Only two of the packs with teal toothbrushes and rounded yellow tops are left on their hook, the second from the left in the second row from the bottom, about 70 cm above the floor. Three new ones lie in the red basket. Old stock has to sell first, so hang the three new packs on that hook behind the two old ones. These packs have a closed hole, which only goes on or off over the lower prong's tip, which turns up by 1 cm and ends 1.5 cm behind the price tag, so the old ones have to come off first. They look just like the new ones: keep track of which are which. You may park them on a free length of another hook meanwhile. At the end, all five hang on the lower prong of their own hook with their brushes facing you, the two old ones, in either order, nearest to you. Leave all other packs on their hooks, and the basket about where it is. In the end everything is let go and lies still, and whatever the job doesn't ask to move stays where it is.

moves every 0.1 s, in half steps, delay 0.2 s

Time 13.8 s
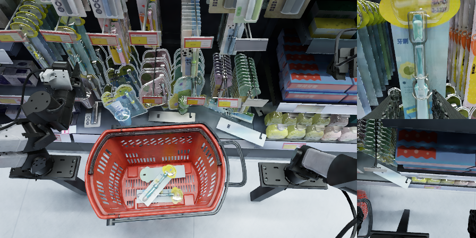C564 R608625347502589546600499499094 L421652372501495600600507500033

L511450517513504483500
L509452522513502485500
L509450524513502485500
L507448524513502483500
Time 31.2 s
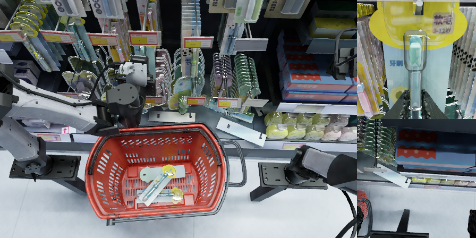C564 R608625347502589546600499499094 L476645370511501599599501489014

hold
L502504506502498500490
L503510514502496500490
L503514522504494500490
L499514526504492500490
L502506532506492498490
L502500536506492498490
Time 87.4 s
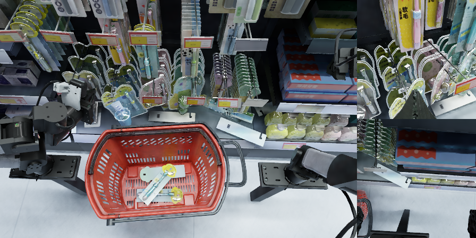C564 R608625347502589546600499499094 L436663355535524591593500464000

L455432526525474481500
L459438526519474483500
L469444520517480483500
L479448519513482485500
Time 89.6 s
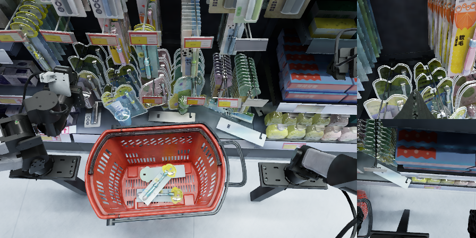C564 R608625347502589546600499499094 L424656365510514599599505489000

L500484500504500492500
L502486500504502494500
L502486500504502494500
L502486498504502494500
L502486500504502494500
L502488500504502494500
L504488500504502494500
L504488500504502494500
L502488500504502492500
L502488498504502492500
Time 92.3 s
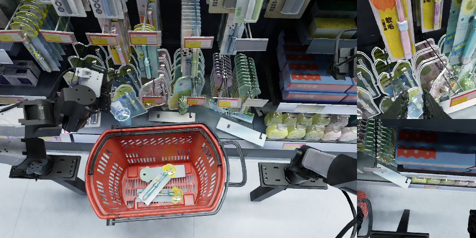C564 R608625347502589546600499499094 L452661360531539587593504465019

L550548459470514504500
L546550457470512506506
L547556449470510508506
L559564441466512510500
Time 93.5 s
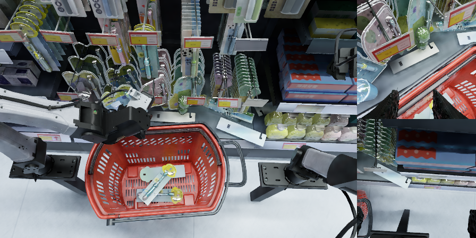C564 R608625347502589546600499499094 L477680341536569563586501450037

L509564443475500517500
L499566444477498519506
L495572444477496521506
L498586434475498525500
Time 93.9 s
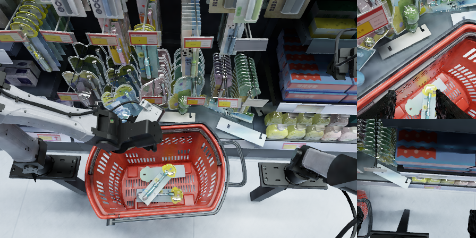C564 R608625347502589546600499499094 L482688334533577555585501448042

L489570449479496521500
L485572453479496521505
L490574454479496521505
L495590448477498523500
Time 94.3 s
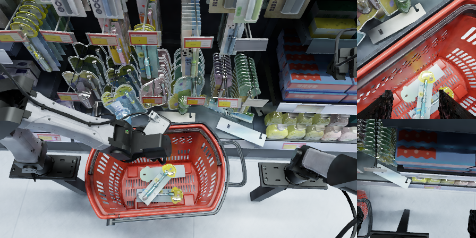C564 R608625347502589546600499499094 L485697327528583549585503447047

L491602448477500523500
L492602454475500521500
L494598458477500519500
L504598464477500515500
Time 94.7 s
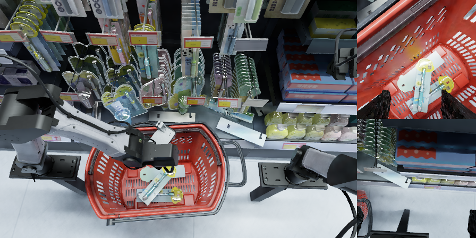C564 R608625347502589546600499499094 L486710321519589542584507446049

L506600468477502511500
L504602472477502511500
L497576478480502509500
L495576482482502509500
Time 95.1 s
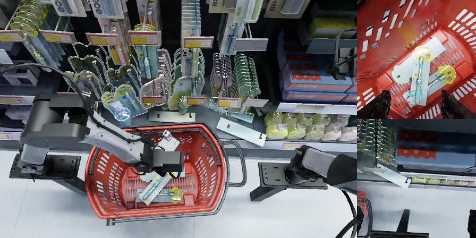C564 R608625347502589546600499499094 L488724317515593534583507444049

L491580488482504507500
L488600493480504509500
L480584493483504511500
L477584491482506509500
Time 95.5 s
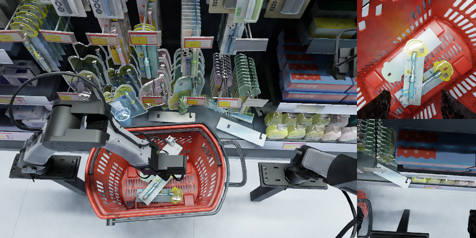C564 R608625347502589546600499499094 L490735316515595528582504443049

L481584489480508505500
L479594489480508505500
L474582491482506509500
L473570489482506507500
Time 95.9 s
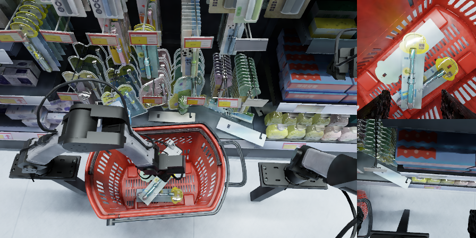C564 R608625347502589546600499499094 L489746316514597522580502441049

L477558487484504505500
L475556487484504505500
L469556488484504507500
L467550488486504509500
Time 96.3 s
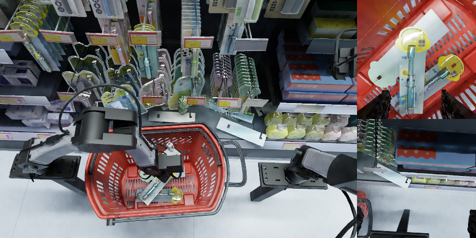C564 R608625347502589546600499499094 L488754316514597518579499439049

L469542490488502509500
L471538490488502509500
L469536490488502509500
L465538490488502509500
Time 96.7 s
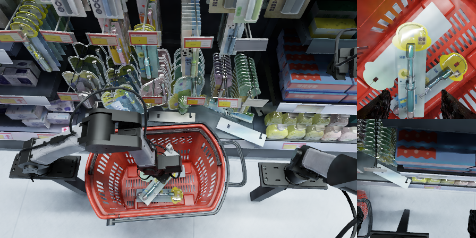C564 R608625347502589546600499499094 L487759316515598515578498438049

L461538490489502511500
L463534488489502511500
L463528488491502511500
L467524490491500511500
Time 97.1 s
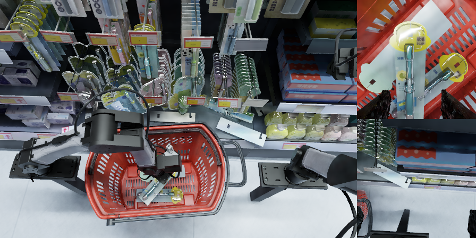C564 R608625347502589546600499499094 L487761316515598513578496437049

L467522490493500510500
L465522490493500510500
L463522490493500510500
L463522490491500511500
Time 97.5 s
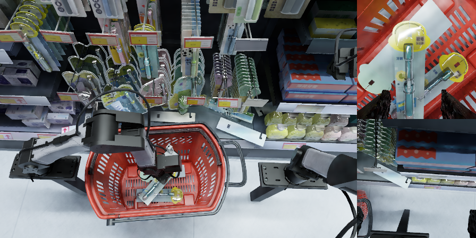C564 R608625347502589546600499499094 L487762316516598513578496437049

L461522490491500513500
L459522490491500513500
L459522490493500512500
L459522490493500512500
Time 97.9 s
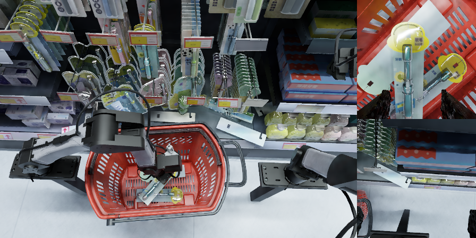C564 R608625347502589546600499499094 L488761316516598513578495437049

L459522488493500512500
L459522490493500512500
L459522490493500512500
L459522490493500512500
L459522490493500512500
L459522490493500512500
L461520490493500512500
L468516492495500510500
L476508495496500508500
L480506495498500506500
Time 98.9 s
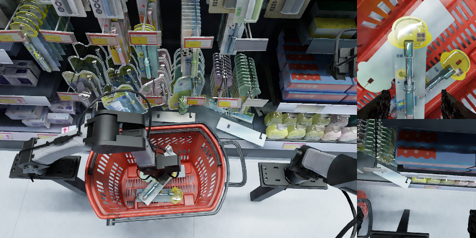C564 R608625347502589546600499499094 L486763315515598510578495437049

L480506497498500506500
L480506497498500506500
L480506497498500506500
L480506497498500506500
L480506497498500506500
L480504497498500506500
L482504497
L488502499
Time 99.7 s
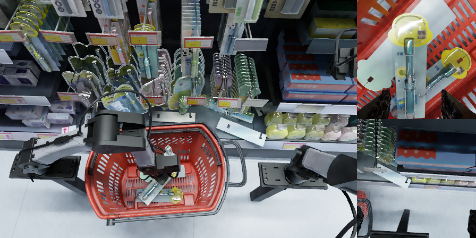C564 R608625347502589546600499499094 L485764314514599510578495437049

L492502500
L492502500
L490502501
L492502500
L492500498
L492500498
L492500500
L492502500
L492500498
L492500498
L494528500
L496558500500500506500
L500578500500500508500
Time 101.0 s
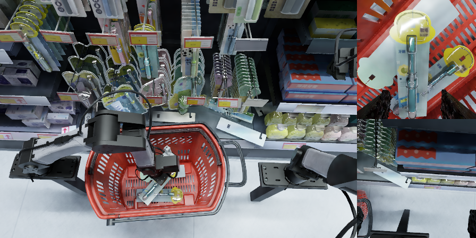C564 R608625347502589546600499499094 L484765314513599509578496437049

L514570501
L524546501500502498500
L526532503
L526528503500502496500
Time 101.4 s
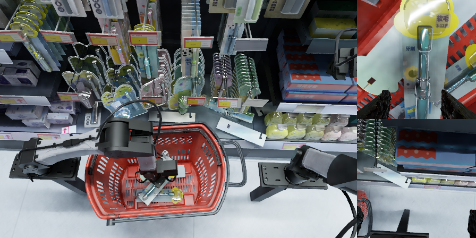C564 R608625347502589546600499499094 L480778314506599509578501437049

L524520503
L522518503
L522514501
L524516501
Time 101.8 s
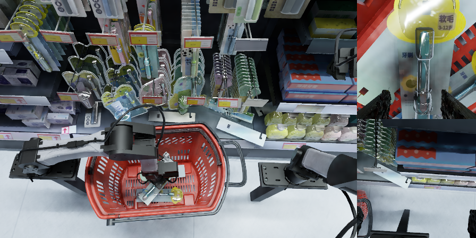C564 R608625347502589546600499499094 L480782314505600508577501437049

L524516501
L524514501
L524514503502500496500
L524510501
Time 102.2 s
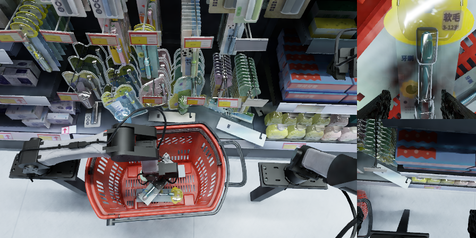C564 R608625347502589546600499499094 L480786314505600508577502437049

L524506501
L520500501
L518498501
L516498501
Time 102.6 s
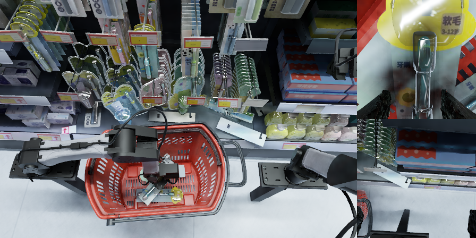C564 R608625347502589546600499499094 L481787314505600508577501437049

L516498501
L516498501
L516498501
L516498501
L516496501
L512496501
L506498500
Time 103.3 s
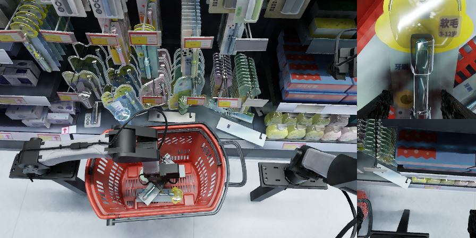C564 R608625347502589546600499499094 L482787314506599508577500437049

L504498500
L504498500
L504498500
L504498500
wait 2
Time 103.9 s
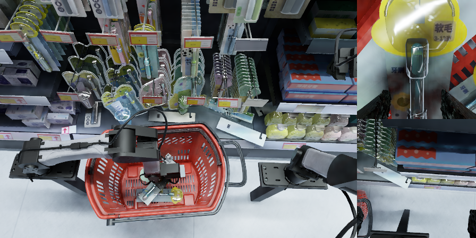C564 R608625347502589546600499499094 L483787314507599509577500437049

hold
hold
L498500502500498500460
L498500502500498500460
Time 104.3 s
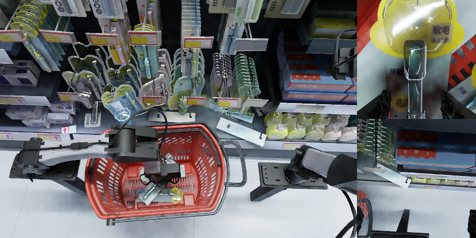C564 R608625347502589546600499499094 L483787314507599509577500437049

L498500502500500500470
L500500500500500500487
L500500500500500500488
L500500500500500500488
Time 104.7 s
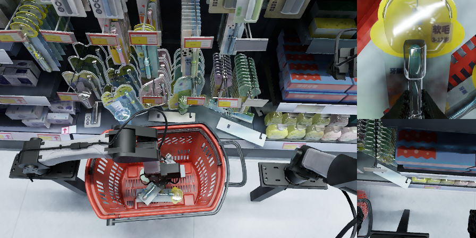C564 R608625347502589546600499499094 L483787314507599509577500437013

L500470500
L500440500
L504406500502498500490
L520378501504498496490
L554350505511496487490
L563338509517494485490
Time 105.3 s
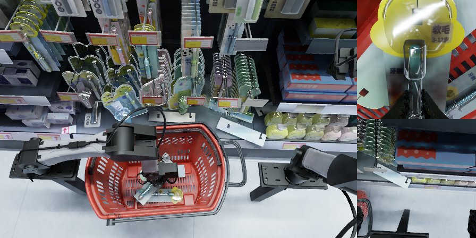C564 R608625347502589546600499499094 L479780314503600508577503437013

L550334505521492487490
L532334502521492489490
L510336505524490491490
L498336508524488493490
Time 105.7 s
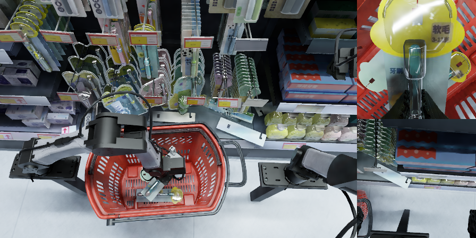C564 R608625347502589546600499499094 L490757315511598516578501438013

L486338509524488491490
L476338509523488487490
L465340516525488485490
L459344522525488483490
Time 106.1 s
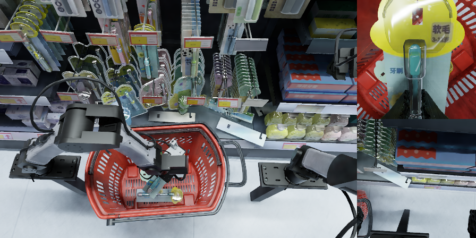C564 R608625347502589546600499499094 L491733315516595526580503440013

L460346534527488479490
L458350540529490476490
L457354552531492472490
L457356558530494470490
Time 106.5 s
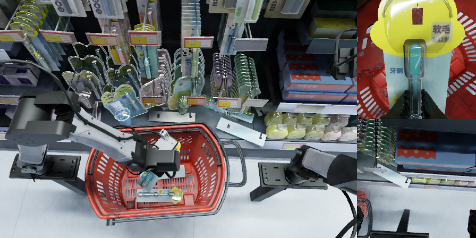C564 R608625347502589546600499499094 L486710318524590536582501443013

L456360570532496466490
L458362578536498466490
L445368589540496466490
L437372590544494464490
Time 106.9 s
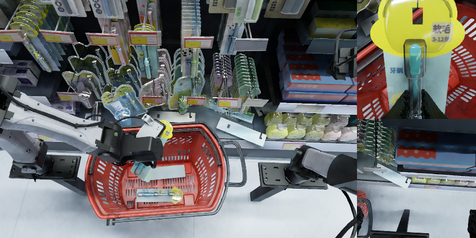C564 R608625347502589546600499499094 L479690325536581547583496445013

L426378586546492463490
L424378584550490461490
L430394574548488463490
L435408564544486466490
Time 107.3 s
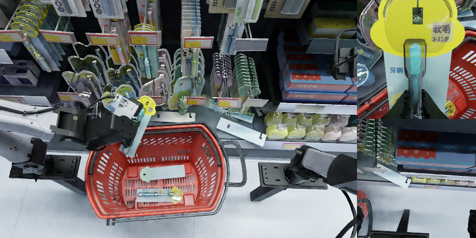C564 R608625347502589546600499499094 L466674337544565562584494446013

L439418553540484470490
L437424549538482470490
L430426548540480470490
L432434544539480472490
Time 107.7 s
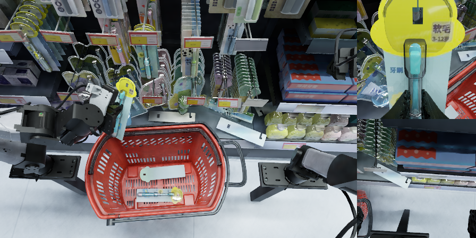C564 R608625347502589546600499499094 L455665345546549574586494450013

L428438540539478472490
L424440536539476472490
L430446532535476472490
L425450530535472472490
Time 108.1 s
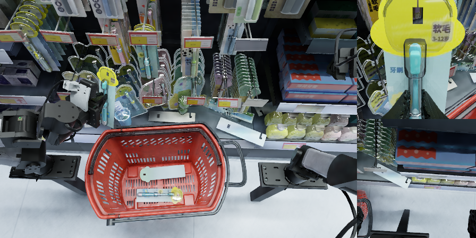C564 R608625347502589546600499499094 L444660350543533584590495457013

L425456526535472474490
L431464522531474476490
L441464525525472485490
L451460527521472489490
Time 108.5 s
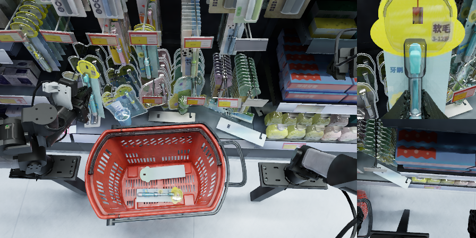C564 R608625347502589546600499499094 L433658354534517592594493466013

L459466526518474493490
L469472518514482491490
L481474517510484493490
L487476519506486496490
